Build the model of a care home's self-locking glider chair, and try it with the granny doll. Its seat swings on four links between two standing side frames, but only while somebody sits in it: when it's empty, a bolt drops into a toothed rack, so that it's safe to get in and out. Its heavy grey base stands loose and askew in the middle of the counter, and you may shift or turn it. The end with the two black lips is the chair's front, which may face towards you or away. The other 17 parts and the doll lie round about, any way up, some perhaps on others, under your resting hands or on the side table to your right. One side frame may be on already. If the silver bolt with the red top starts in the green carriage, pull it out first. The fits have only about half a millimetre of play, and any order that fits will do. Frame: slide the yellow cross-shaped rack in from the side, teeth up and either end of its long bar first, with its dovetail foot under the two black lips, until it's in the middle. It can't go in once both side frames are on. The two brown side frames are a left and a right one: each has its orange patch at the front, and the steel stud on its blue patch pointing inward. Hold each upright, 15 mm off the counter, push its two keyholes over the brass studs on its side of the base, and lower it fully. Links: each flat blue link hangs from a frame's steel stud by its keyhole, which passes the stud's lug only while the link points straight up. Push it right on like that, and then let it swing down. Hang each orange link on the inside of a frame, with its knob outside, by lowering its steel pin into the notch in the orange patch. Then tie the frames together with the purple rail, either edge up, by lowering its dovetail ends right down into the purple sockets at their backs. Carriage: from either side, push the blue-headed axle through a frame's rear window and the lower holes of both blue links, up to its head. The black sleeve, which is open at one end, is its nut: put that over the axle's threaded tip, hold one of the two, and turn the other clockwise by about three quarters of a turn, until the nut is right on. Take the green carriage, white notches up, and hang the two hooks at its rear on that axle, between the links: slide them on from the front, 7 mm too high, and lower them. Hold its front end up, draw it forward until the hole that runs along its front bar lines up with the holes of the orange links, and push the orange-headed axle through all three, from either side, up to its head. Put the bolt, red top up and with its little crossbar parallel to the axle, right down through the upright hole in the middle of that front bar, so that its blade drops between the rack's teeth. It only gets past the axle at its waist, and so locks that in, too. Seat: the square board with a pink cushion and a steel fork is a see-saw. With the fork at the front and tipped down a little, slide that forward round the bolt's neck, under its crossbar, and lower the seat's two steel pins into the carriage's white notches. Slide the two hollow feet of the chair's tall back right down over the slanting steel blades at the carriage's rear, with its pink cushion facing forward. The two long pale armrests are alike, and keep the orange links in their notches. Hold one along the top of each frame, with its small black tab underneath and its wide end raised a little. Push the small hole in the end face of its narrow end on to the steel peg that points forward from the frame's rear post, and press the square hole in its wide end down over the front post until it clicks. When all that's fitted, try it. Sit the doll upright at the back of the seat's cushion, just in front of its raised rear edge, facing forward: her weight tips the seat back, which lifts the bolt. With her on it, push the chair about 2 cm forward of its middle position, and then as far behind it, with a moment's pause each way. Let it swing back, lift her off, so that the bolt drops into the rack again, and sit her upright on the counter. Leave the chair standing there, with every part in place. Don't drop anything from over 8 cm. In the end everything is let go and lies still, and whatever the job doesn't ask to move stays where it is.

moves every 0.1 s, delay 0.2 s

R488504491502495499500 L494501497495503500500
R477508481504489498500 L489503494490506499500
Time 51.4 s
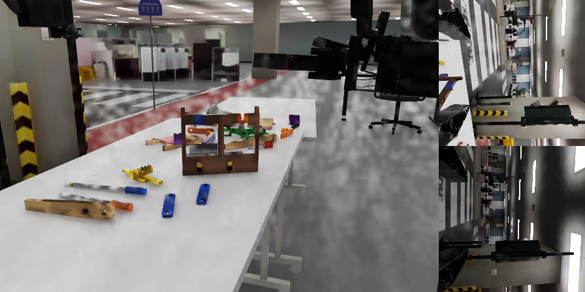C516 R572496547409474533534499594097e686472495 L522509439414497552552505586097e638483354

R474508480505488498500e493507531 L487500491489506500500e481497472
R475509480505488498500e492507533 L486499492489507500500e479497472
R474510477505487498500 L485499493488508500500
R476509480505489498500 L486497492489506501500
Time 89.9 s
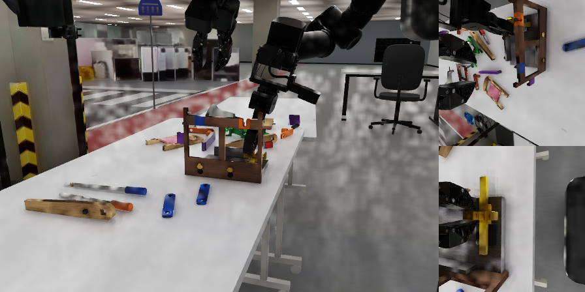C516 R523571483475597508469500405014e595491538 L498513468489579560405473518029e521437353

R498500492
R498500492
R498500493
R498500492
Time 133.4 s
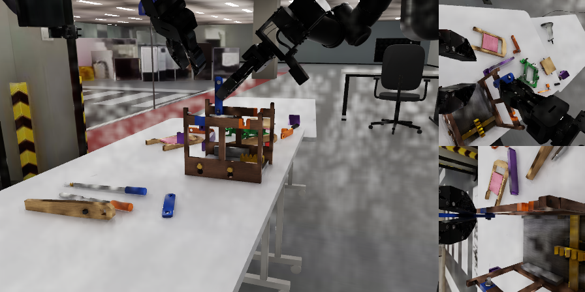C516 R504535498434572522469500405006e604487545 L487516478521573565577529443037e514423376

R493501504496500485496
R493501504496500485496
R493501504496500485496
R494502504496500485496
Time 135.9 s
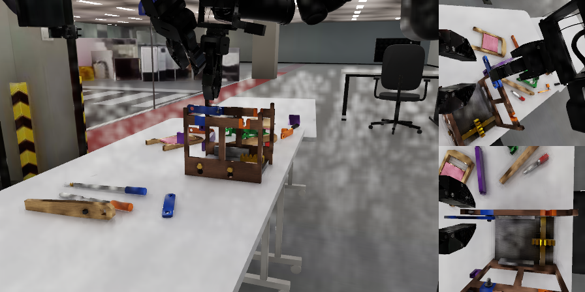C516 R498537501492600503469500405026e571471538 L487517477520574565578528444038e515423376

R499478499e496482510 L498519482492493499500
R502470499e496476513 L496523479490490499500
R500475501 L498520482491492499500
R500490500 L498519482492492499500
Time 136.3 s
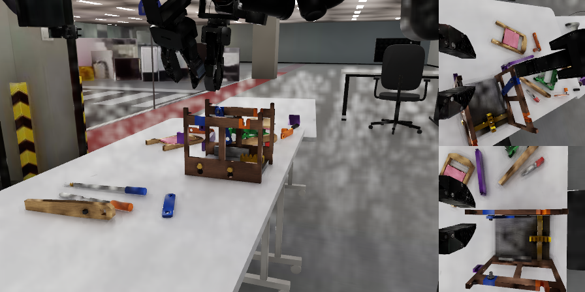C516 R499529500492600502468499405026e571468541 L485525469513581557585520451046e515421376

Re497487505 L496524478490490499500e499503501
Re497485506 L498521481491492499500
R500499502 L500519484492492498500
L497524480490490499500
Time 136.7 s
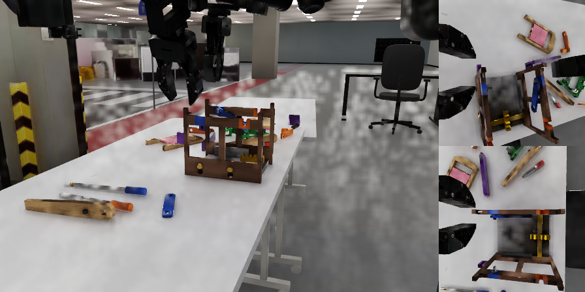C516 R499525500491600502468499405026e570463543 L483534461507588546591513461046e515420377

L498521483492493499500
Re497488504 L498521481492492499500
Re497485504 L495525477490489499500
R500499503 L498521482492492499500
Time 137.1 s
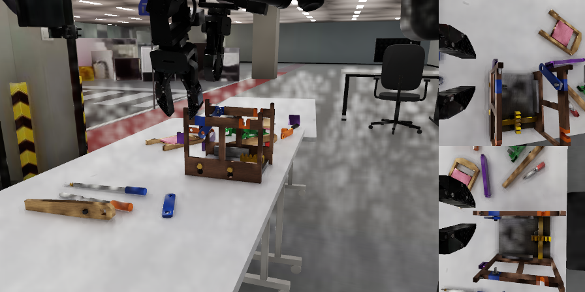C516 R499525500491600502469499405026e570461544 L482542454504593536595508471046e514422380

L497520482491492499500
L494524477489490499500
L496520482492492499500e498516505
Re497488503 L496520481492492499500e498518503
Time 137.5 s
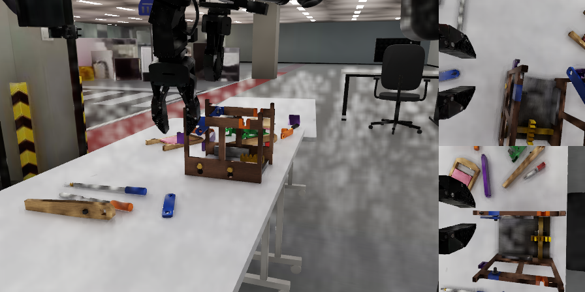C516 R499525501491600503469500405026e570458545 L480550446501597524599503483046e514425384

Re497488503 L496520483492491499500
R499499503 L497520484492492499500
L498511491496496500500
L498509492497496500500
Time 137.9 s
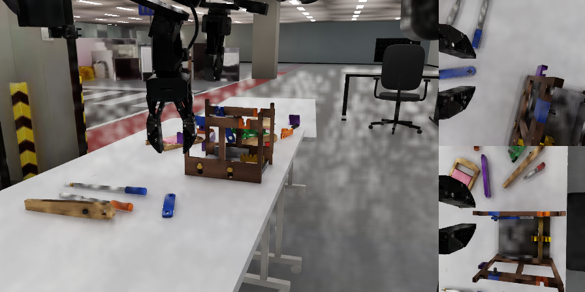C516 R499525501491600503469500405026e569455546 L479558438501599512600500495046e513431388

L499510490496495499500
L499511490495496499500
L499509492496497500500e500513500
Re498492501 L499508493497497500500e500513497
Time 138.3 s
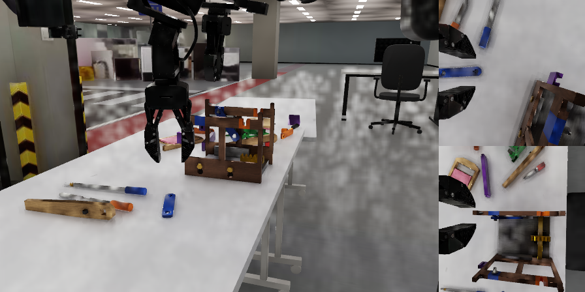C516 R499525500491600503469500405026e569455546 L478562435501600506600499501046e513434390

Re498492501 L500507496498497499500
L499506495498497500500
L499506495498498500500
L500506495498498499500
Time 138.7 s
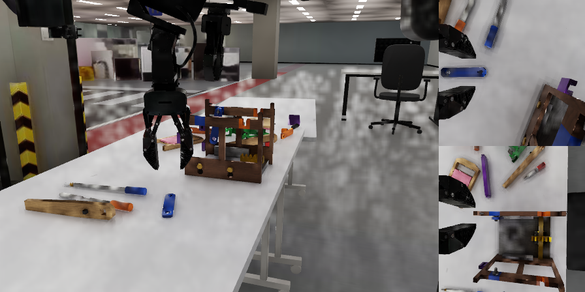C516 R498525501491600503469500405026e569453546 L478565432501600502600499505046e513438391

L500504497
L500502497
L501501498
L501501498
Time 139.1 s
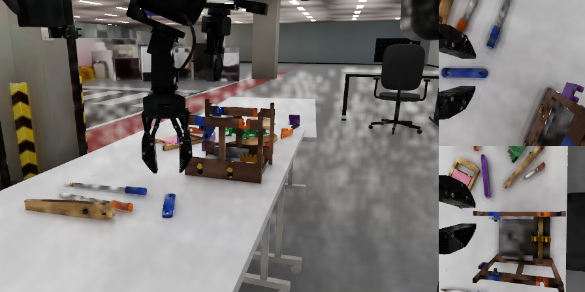C516 R499525501491600503469500405026e569453546 L477566431501600500600499507046e514440392

L501501498
hold
hold
hold
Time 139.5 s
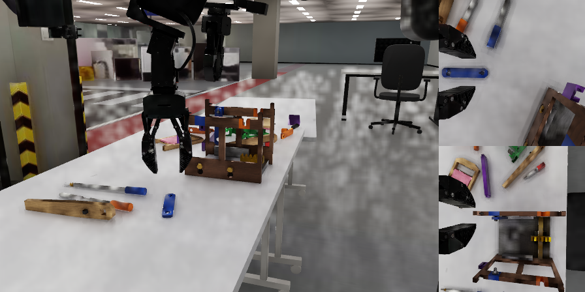C516 R499525501491600503469500405026e569453546 L477566431501600500600499507046e514440392

hold
hold
hold
hold
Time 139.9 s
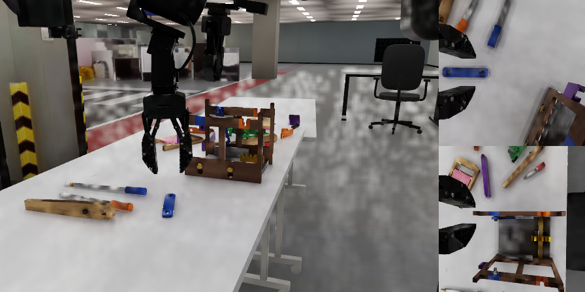C516 R499525501491600503469500405026e569453546 L477566431501600500600499507046e514440392

hold
hold
hold
hold
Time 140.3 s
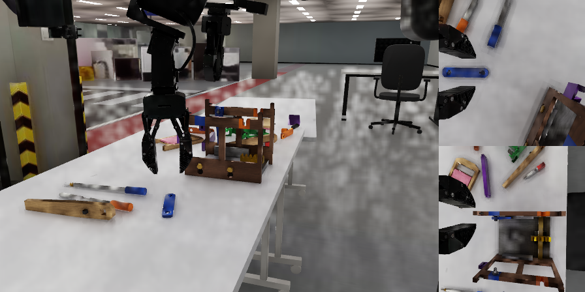C516 R499525501491600503469500405026e569453546 L477566431501600500600499508046e514440392

hold
hold
hold
hold
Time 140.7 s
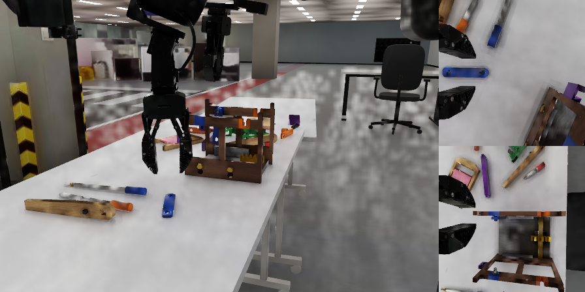C516 R499525501491600503469500405026e569453546 L477566431501600500600499508046e514440392

hold
hold
hold
hold
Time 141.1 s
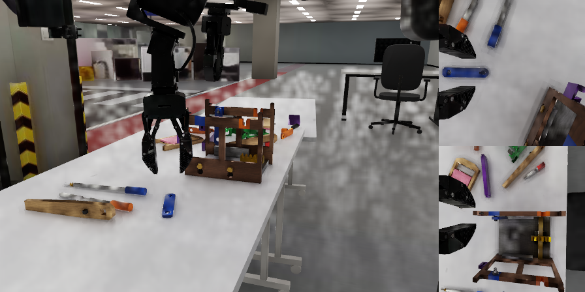C516 R499525501491600503469500405026e569453546 L477567431501600500600499507046e514440392

L500515500
L501529499
L501528498
L500520499
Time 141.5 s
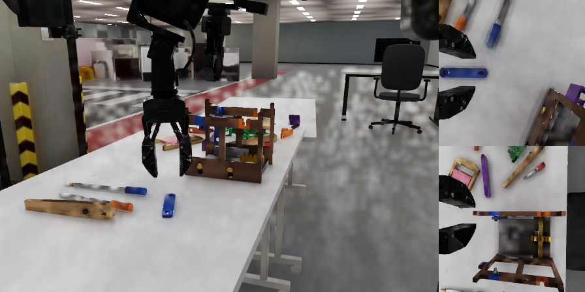C516 R499525501491600503469500405026e569453546 L478570431501600500600499508046e514442393

L498516501e503519498
L499515500e504519497
L501508502501499500460
L499502501501500500460
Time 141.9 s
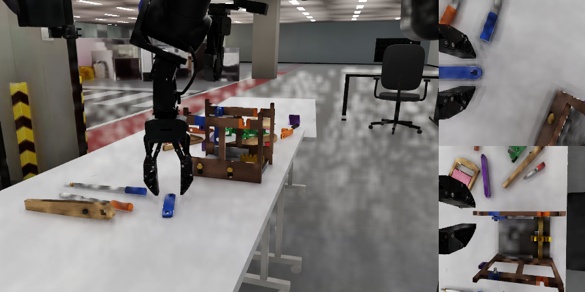C516 R499525501491600503469500405026e569453546 L478579430501600499600499507046e515450394

L498499501501500500465
L498499501500500501480
L498499501500500501480
L499499501500500500480
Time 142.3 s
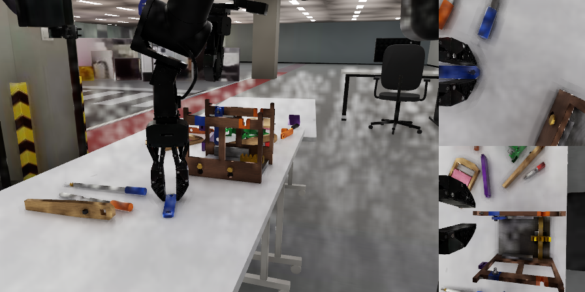C516 R499525501491600503469500405026e569453546 L478581430501600500600499507022e516453394

L499493501
L499486501
L498473501
L499464501
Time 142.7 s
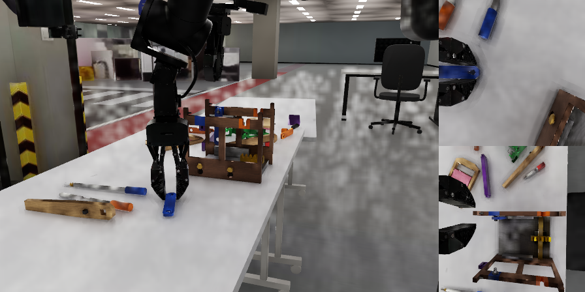C516 R499525501491600503469500405026e569453546 L478579430501600499600499507022e516451393

L497475502
L498491502e499498493
Le500504495
L503501501
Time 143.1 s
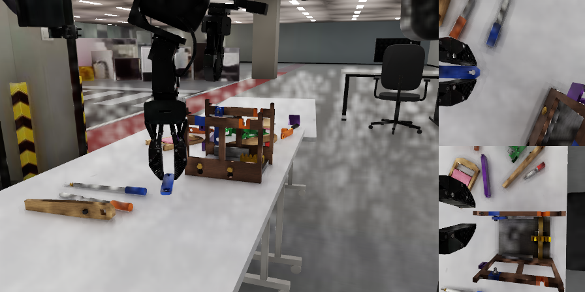C516 R499525501491600503469500405026e569453546 L477569430501600500600499507022e514444390

L502501501
hold
hold
hold
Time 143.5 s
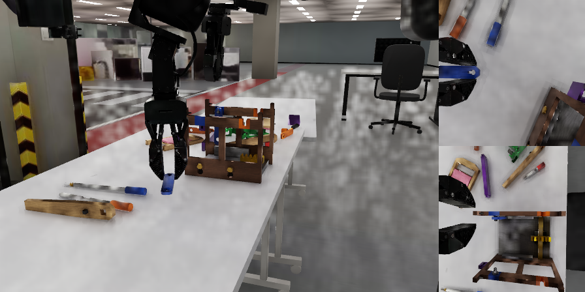C516 R499525501491600503469500405026e569453546 L478569430501600500600499507022e514445390

R501485499497500498500 L489498499497502505490
R501470499493500497500 L478495497494504509490
R497467503493501498500 L478495499494504509490
R497467504494501498500 L475493498493504510490
R498466502493500498500 L474492499492504511490
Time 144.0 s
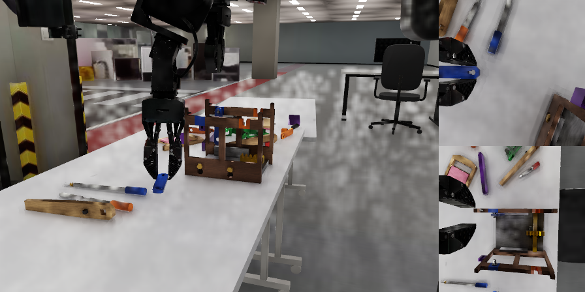C516 R500517500495600496469495405026e569450547 L473568430493600495600507503022e514445392

R497467502493501499500 L476492500493504510490e502507510
R498467503494501498500 L476492500494505510490e503508508
R499465502493500498500e498478502 L479493503494504509490
R497468501494501499500e498477502 L479492504494504509490
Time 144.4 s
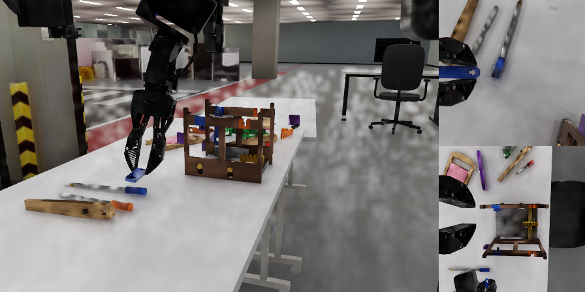C516 R500504500499599486468486406026e568445548 L462565429477596485597522495022e515446398

R498484504 L475488505492506511490
R500497503 L470485504490508512490
R501501502 L481490505494505508490e504510507
Re499490500 L482489505494505508490e504511504
